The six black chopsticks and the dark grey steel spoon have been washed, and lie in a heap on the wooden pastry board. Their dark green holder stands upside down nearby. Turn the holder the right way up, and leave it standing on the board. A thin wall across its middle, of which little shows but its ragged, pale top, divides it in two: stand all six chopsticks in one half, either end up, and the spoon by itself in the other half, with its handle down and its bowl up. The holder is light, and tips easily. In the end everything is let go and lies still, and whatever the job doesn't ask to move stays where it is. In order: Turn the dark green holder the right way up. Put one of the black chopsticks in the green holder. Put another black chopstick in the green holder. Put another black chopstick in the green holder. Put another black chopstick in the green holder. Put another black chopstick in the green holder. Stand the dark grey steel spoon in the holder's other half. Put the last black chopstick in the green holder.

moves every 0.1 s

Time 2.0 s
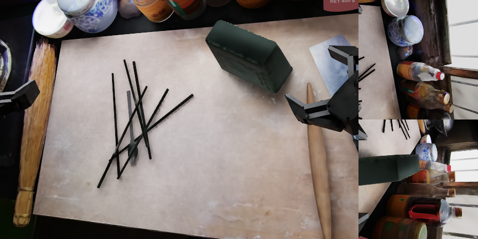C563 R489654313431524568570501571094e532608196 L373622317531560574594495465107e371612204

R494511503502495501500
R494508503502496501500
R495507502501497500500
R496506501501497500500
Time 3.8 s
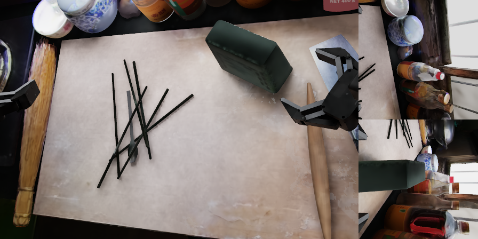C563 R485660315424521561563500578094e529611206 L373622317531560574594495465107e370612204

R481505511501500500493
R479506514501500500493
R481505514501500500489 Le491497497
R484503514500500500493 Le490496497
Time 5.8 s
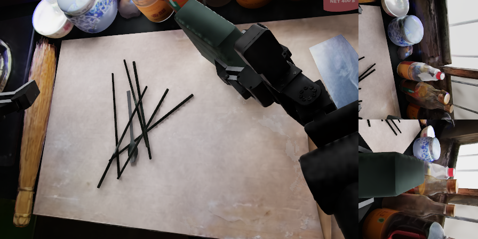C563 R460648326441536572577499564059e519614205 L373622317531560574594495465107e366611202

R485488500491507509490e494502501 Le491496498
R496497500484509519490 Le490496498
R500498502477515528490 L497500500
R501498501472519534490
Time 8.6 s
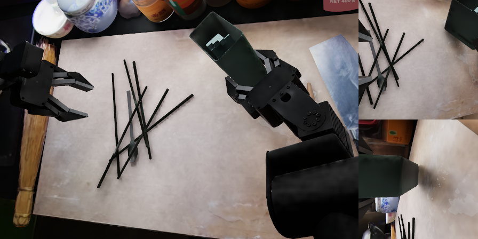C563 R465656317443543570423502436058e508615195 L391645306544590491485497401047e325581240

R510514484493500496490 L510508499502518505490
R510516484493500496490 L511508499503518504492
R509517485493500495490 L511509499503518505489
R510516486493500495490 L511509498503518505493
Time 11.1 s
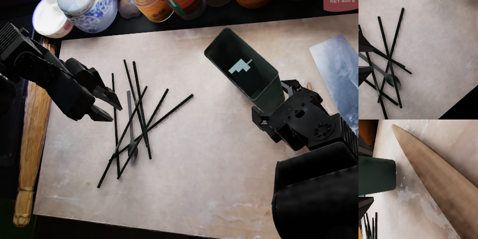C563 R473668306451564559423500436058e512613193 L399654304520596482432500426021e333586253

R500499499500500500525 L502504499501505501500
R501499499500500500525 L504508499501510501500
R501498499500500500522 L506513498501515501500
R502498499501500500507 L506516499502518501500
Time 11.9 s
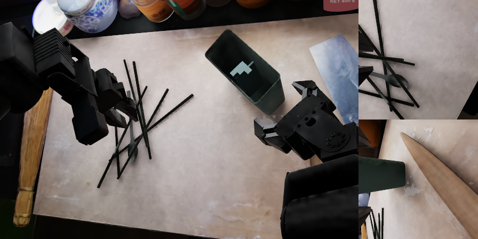C563 R476662301451564559424500436081e515611188 L402665303510598481409501458021e340590259

R515477484 L504523501501511500500
R515477484 L502512500501506500500
R515476483 L501503500
R515477484e498491481
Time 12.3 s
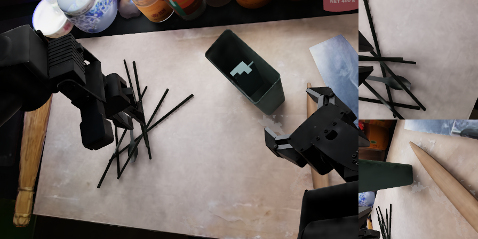C563 R483652293451564559424500435081e518607180 L403671303508598481405501467021e343591261

R509486490e494495488
R508489493
R508489493
R508488493
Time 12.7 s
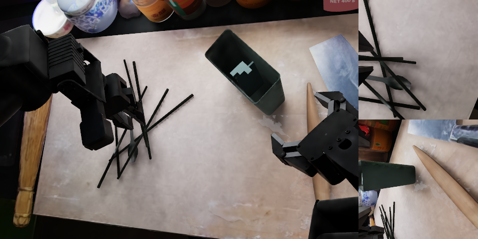C563 R485648290451564559423500436081e517605176 L403671303508598481405501468021e343591261

R507490494
R506492495
R505494496
R504494497
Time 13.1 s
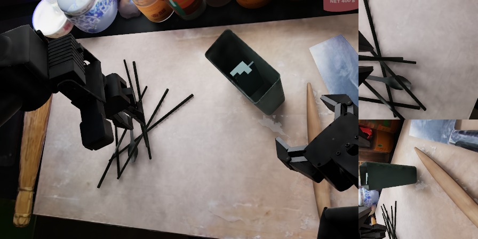C563 R487644288451564559423500436081e518603174 L403671303508598481405501468021e343591261

R503495498
R503495498e495499497
R503495497e495499497
R503494498
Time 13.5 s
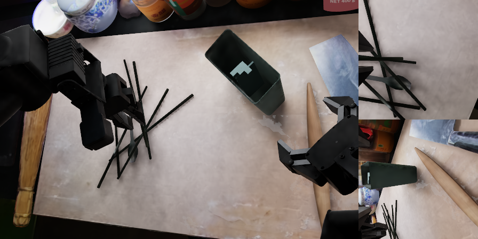C563 R488643286451564559423500436081e517603172 L403671303508598481405501468021e343591261

R503496500
R502498501
R501499501
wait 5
L500507501499499501500
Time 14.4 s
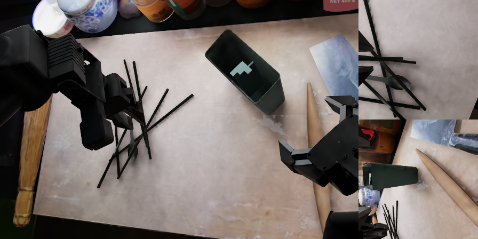C563 R489642287451564559423501436081e517603172 L403671304508598481405501467021e343591261

L499514503
L500514502
L500511501
L501507500500499500479
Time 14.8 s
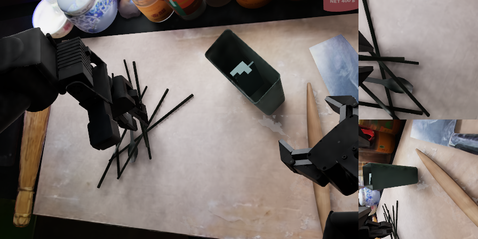C563 R489642287451564559423501436081e517603172 L402676304507598481406500467016e345593262

L500503500500499500479
L500493500500500500490
L500484500
L503471501498498499500
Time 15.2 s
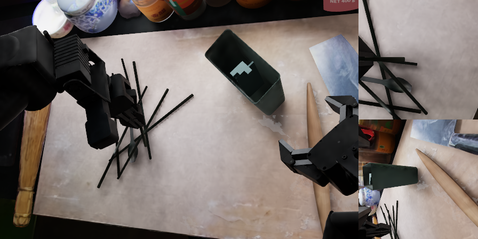C563 R489642287451564559423501436081e517603172 L403673304507598480406500467005e345592262

L506462502496495498500
L515462504493491496496
L522466504489488494496
L527470504488487493496
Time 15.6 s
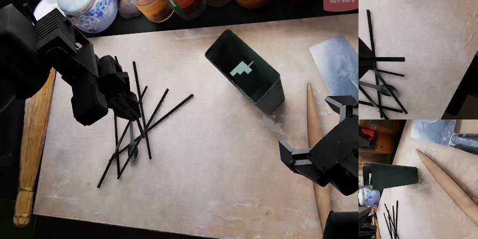C563 R489642287451564559423501436081e517603172 L410658304517593468411501454005e344591263

L527472505489487492496
L526472504489487492496e503495509
L526472504489487491496e501493509
L525472505490487491496
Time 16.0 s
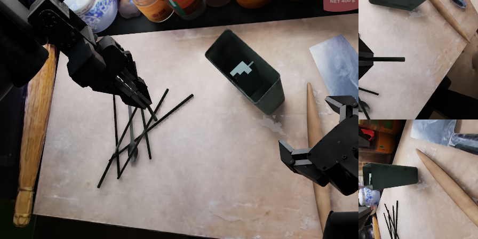C563 R489642287451564559423501436081e517603172 L420647304534585459421502439005e346590266

L525473504490487491496
L527472503491487490496
L527473502491487489496
L526472502491487488496e498500499
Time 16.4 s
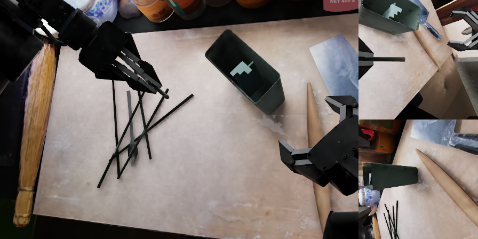C563 R489642287451564559423501436081e517603172 L433634306556570456437503423005e347591266

L526473502491487488496e498500498
L524473503493487489496
L525473503493487488496
L526473501493488487496
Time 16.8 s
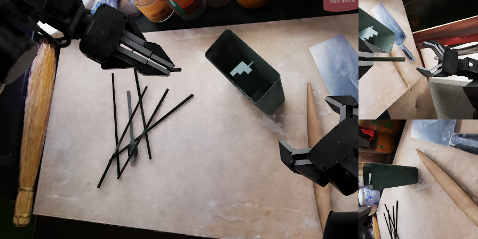C563 R489642287451564559423501436081e517603172 L443623308575554462453503412005e347593264

L526473501494487487496
L526473501494487486496
L525473500495488486496
L525474501495487486496
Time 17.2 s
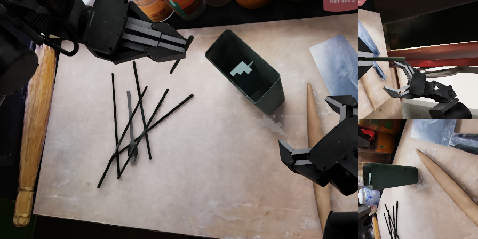C563 R489642287451564559423501436081e517603172 L454611309590535475472504404005e349598259

L526473501496487486496e514520481
L526474500497488485496e517521479
L526472500497487484496
L514485499497493491496
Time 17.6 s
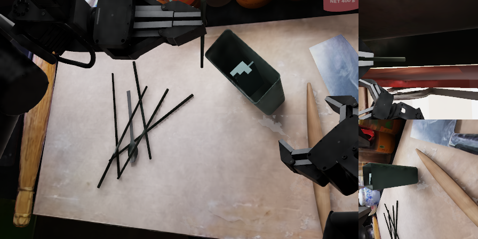C563 R489642287451564559423501436081e517603172 L464601310598517491490505401005e354604252

L504496497499499498496
hold
hold
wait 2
L512500497
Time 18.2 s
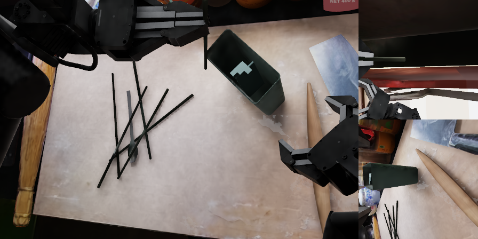C563 R489642287451564559423501436081e517603172 L466600310598516492491504400005e356605252

L524500495
L534497491
L536497491500500501496
L533497491
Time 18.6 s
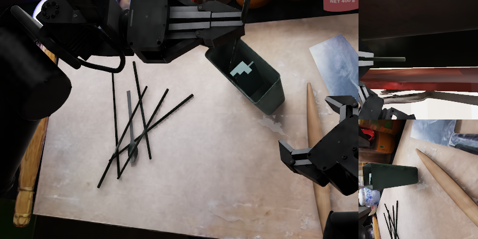C563 R489642287451564559423501436081e517603172 L478601307598517492492504400005e363607254

L528508493
L525521495501501500496
L516519496
L504521499
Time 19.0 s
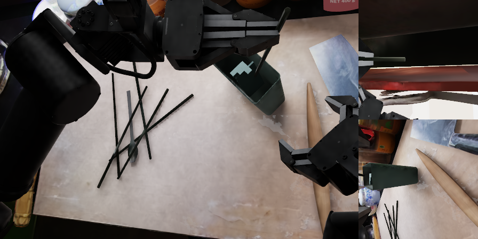C563 R489642287451564559423501436081e517603172 L485606305598517492491505401005e368609254

L496530503
L496528501
L495529500
L493533502
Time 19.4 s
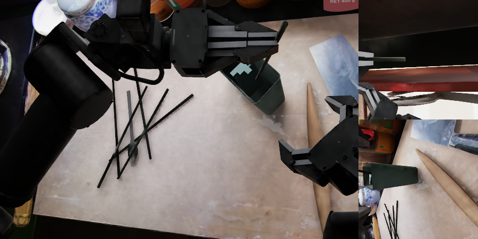C563 R489642287451564559423501436081e517603172 L484615306598517492491506401005e368610252

L495527501
L496524500
L496523500
L497522500
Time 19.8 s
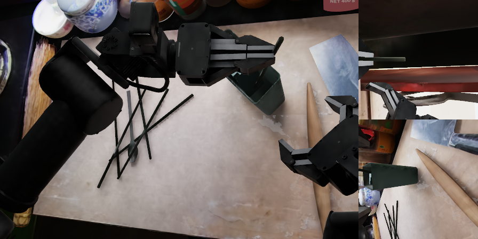C563 R489642287451564559423501436081e517603172 L481626307598518492491505401005e368610251

L498517500
L498516500
L498516500
L499511499
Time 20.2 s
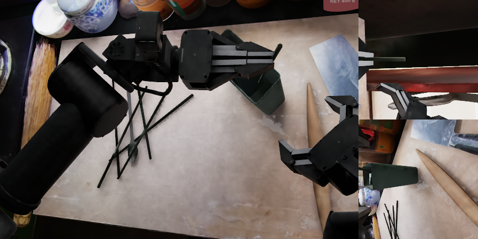C563 R489642287451564559423501436081e517603172 L480632308598518492491505401005e369611250

L500509499
L500508499
L500507499
L500506499
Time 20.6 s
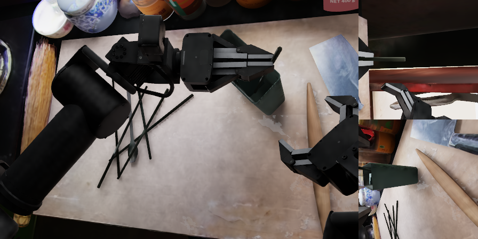C563 R489642287451564559423501436081e517603172 L480635308598517492491505401005e370611250

L500506499
L500507499
L500505499
L500503499499500500516
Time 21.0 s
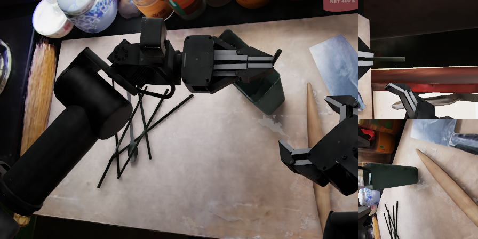C563 R489642287451564559423501436081e517603172 L479636308598518492491505401005e370611250

L501502499500500500516
L501502499500500500512e497498503
L501501499e497498503
hold
